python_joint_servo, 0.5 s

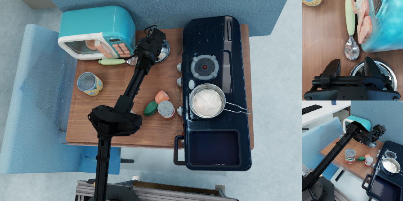R joints -12 58 -45 32 82 71, 477 -17 38, 1 50 -87, 100 1 2, 42. Camera 162 -243 747, 23 23 -94, 11 -97 -21
arm.servo_j([-0.207, 1.009, -0.782, 0.565, 1.427, 1.242])
arm.gripper.move(0.042)

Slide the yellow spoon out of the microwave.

arm.servo_j([-0.181, 1.053, -0.787, 0.565, 1.407, 1.204])
arm.gripper.move(0.020)
